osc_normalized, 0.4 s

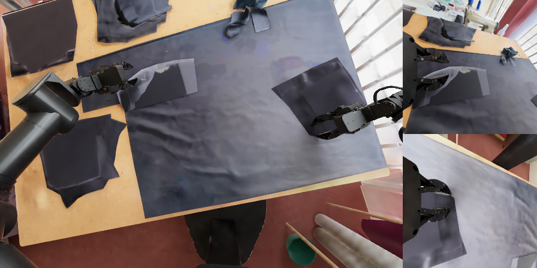R 412 -343 27, -15 39 -91, 91 40 2, 35. L 611 352 113, 51 -27 -82, -86 -24 -45, 36. Camera 303 3 815, 11 11 -99, 2 -99 -11

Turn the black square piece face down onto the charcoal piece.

[-0.074, -0.264, -0.001, -0.051, 0.004, 0.078, 0.32, 0.000, 0.000, 0.000, 0.000, 0.000, 0.000, 0.31]
